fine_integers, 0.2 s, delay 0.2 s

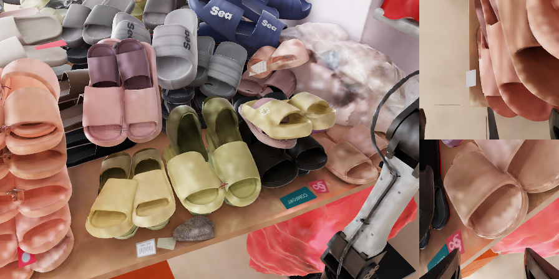R 178 -584 95, 75 16 -64, -37 -70 -61, 51. L 277 357 302, 45 -1 -89, 2 -100 3, 98. Camera -255 59 729, 71 -27 -65, -35 -94 0
17802,-58362,9470,-23438,8623,-9962,5055,27675,35711,30220,30386,469,7157,9820

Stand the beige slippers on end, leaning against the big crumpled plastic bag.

17872,-60148,9395,-22990,8549,-10693,4988,27676,35709,30238,30382,475,7168,9820
